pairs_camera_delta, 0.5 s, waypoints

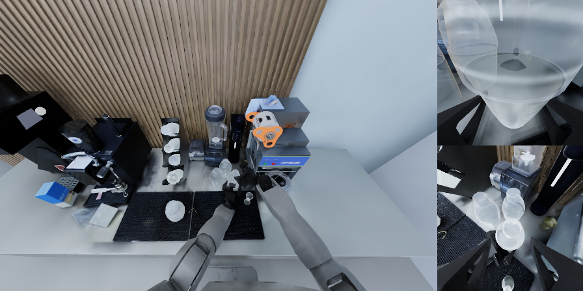R 134 187 850, -49 -4 87, 79 -45 42, 72. L 109 284 994, 27 -57 78, 96 19 -19, 89. Base. Camera 957, 0 -69 -73

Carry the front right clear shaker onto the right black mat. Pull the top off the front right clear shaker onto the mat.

R: position x=-16 y=+4 z=+24 rotation rx=-1.0 ry=-0.2 rz=-0.2 grip=+2 | L: position x=+2 y=+3 z=+0 rotation rx=-0.2 ry=+0.4 rz=+0.2 grip=-1 | base forward=+0 left=+0 turn_left=+0.0
